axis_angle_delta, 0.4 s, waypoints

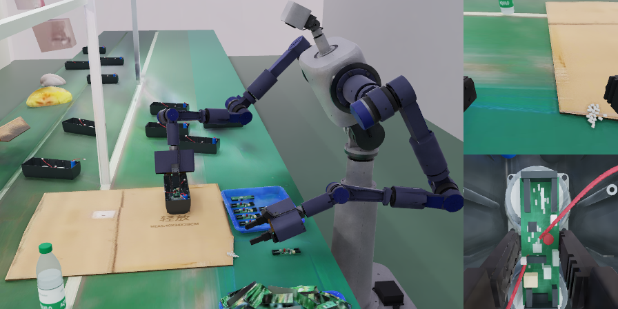R 586 -61 64, -2 34 -94, 100 5 0, 25. L 365 434 129, 92 1 -38, 2 -100 2, 82. Camera 568 1775 870, -10 -93 -34, -99 11 0

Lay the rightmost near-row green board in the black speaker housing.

right gripper: 4.0
left position: 0.0 0.0 0.0; rotation: -0.24 -0.95 0.21 0.1
